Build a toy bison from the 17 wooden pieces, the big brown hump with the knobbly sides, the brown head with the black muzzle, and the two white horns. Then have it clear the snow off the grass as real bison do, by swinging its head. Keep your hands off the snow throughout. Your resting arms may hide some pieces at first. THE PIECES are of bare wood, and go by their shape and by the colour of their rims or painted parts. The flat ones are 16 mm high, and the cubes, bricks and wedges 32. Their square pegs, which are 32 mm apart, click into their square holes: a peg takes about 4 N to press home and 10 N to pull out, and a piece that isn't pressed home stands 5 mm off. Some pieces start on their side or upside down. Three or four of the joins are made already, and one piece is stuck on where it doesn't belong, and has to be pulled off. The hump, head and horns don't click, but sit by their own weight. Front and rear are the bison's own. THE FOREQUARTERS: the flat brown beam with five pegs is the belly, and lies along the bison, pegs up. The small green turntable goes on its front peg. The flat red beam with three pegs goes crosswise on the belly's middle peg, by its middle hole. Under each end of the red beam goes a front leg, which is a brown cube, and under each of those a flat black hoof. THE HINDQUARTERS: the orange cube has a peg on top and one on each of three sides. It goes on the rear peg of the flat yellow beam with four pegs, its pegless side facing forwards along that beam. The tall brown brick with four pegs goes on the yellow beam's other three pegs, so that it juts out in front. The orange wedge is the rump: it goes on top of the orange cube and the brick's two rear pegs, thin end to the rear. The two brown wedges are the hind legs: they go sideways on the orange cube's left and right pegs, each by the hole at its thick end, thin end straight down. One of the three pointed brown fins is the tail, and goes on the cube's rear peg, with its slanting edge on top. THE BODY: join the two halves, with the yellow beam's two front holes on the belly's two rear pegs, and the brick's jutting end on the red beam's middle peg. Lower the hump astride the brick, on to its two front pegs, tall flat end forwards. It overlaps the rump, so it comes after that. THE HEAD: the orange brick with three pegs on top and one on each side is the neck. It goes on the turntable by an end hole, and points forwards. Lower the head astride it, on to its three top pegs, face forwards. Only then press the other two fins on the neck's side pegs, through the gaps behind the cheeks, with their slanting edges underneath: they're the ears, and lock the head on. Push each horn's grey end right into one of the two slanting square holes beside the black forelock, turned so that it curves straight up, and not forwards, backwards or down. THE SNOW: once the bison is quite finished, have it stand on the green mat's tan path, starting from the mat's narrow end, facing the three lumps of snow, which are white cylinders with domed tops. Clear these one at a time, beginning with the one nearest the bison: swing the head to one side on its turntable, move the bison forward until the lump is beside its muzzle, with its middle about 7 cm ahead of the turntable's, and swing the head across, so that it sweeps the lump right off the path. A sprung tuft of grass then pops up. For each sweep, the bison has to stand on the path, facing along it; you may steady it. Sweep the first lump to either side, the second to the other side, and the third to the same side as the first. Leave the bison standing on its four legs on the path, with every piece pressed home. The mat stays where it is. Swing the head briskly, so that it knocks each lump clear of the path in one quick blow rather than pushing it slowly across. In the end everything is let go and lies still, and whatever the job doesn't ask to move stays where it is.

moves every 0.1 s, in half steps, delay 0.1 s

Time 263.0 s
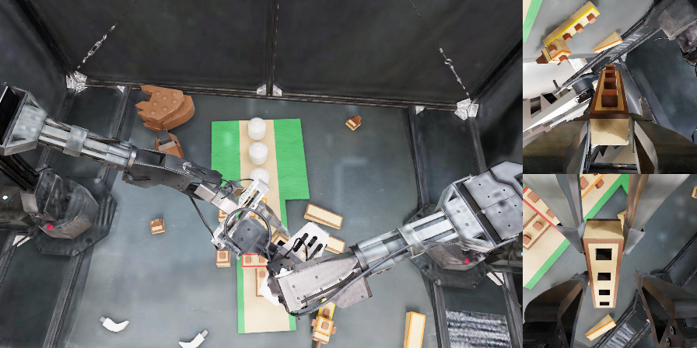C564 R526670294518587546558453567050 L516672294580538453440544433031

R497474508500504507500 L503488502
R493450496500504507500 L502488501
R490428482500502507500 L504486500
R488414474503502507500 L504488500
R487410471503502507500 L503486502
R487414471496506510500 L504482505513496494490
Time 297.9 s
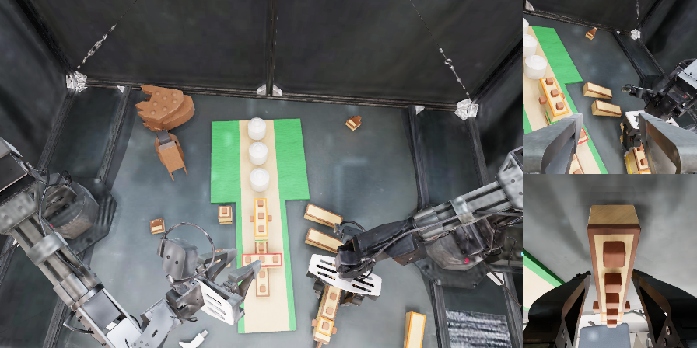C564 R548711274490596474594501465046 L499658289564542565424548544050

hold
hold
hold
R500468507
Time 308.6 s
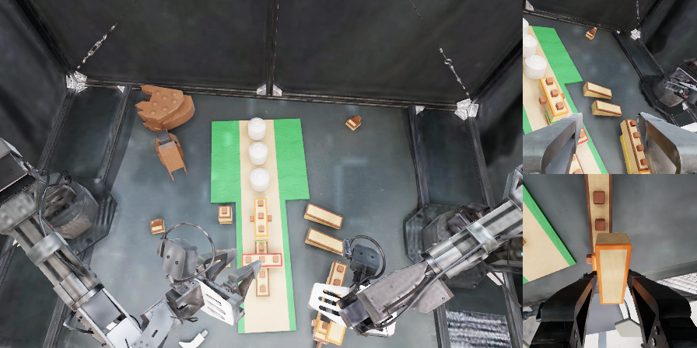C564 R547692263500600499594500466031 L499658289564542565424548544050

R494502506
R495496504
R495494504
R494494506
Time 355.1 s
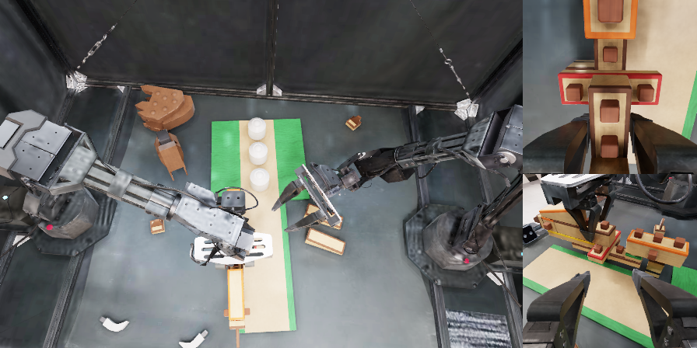C564 R514687315417527452450503587047 L489699293497600498400497491031

L498504496
L501506494496500502490
L504504493
L506504494
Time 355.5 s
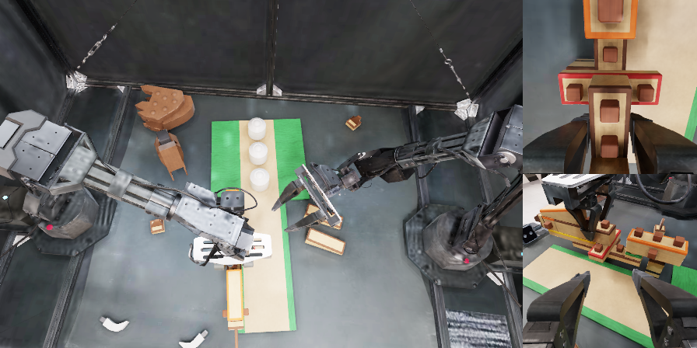C564 R514687315417527452450503587047 L489699292496600498401496490031

L508504495498500499490
L512504500499500497490
L513504501500500496490
L508504505
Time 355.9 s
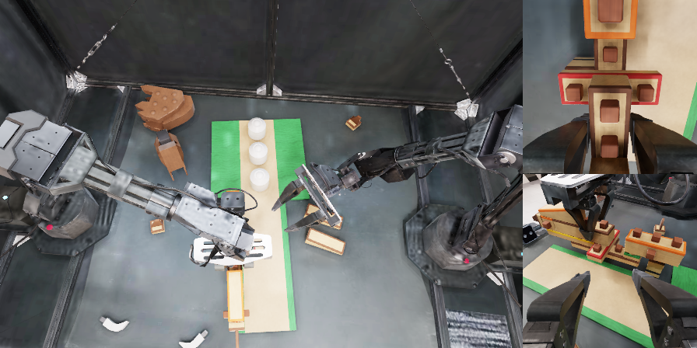C564 R514687315417527452450503587047 L489699292496600497401496490031

L505504508503502499490
L500504507504502500490
L499504509505500503490
L495504504
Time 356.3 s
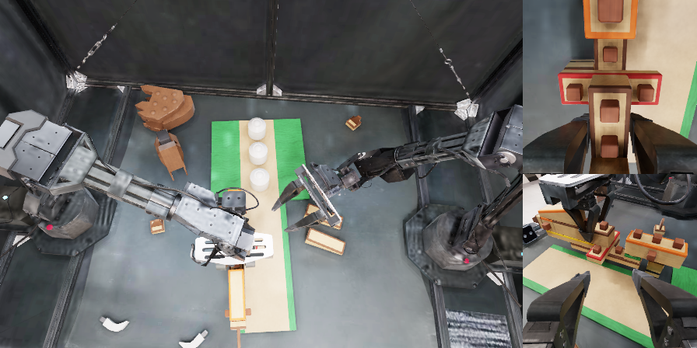C564 R514687315417527452451503587047 L490699292498600498400498491031

L493504503501500506490
L495504497
L497504493497500505490
L501504491494500501490
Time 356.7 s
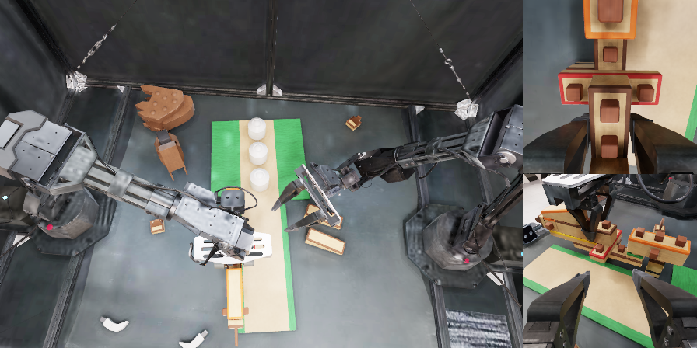C564 R514687315417527452451503587047 L488699293496600499401496491031

L505504489
L509504494497500498490
L512504496498500496490
L513504499
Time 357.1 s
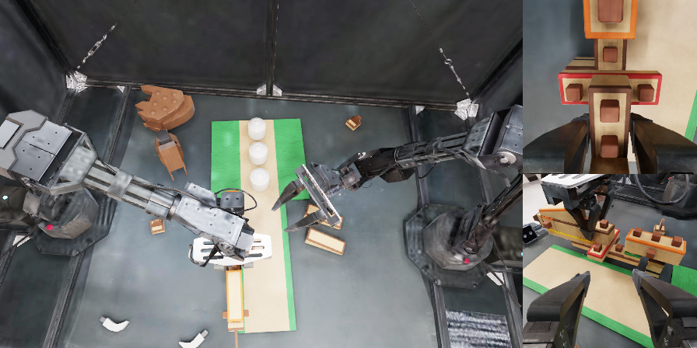C564 R514687315417527452451503587047 L489699292496600497401496490031

L512504503502502497490
L505504503
L499504506503500502490
L498506503
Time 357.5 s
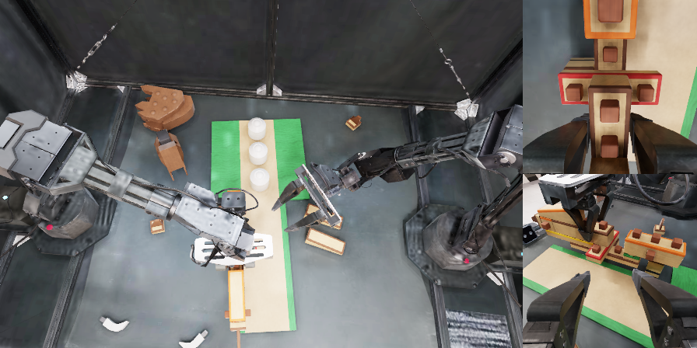C564 R514687315417527452451503587047 L490699292498600497401497490031

L499510502
L500510500
L500510500
L500510500
L500510500
L500508500
L499510502
L499510502
L500510500
L499510502
L500508500
L499510502
L499510502
L500510500
L499514502
L497520501
L497524501
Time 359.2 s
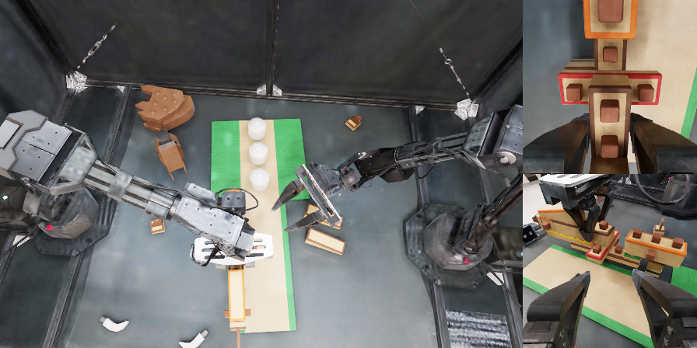C564 R514687315417527452451503587047 L490699292498600498400498490031

L497528501
L498526499
L499524502
L500522500
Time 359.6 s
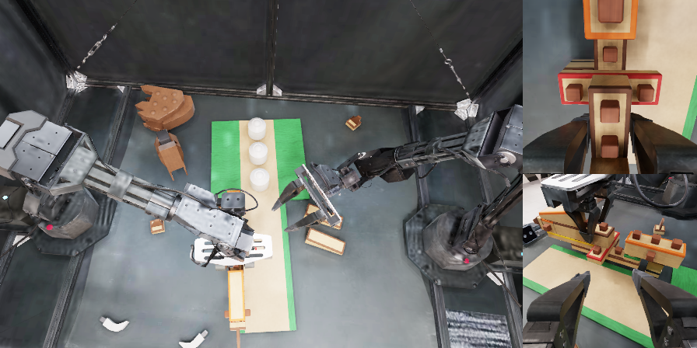C564 R514687315417527452451503587047 L489700292498600498400498490031

L498522499
L500516500
L502510501
L503508499
L504506500500500500490
L504506500
L504506500
L503506499
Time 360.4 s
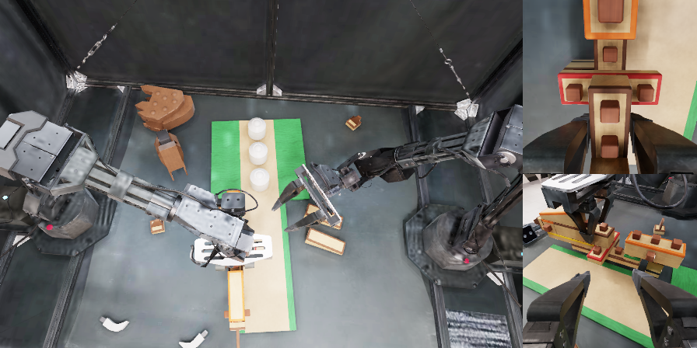C564 R514687315417527452451503587047 L489700292497600498400497490031

L502506501
L504506500
L504506500
L504506500
L504506500
L502506501
L503506499
L502506501
L502506501
L503506499
L500512500
L500516500501500503490
L499522502
L498526499
L497522501
L497518501
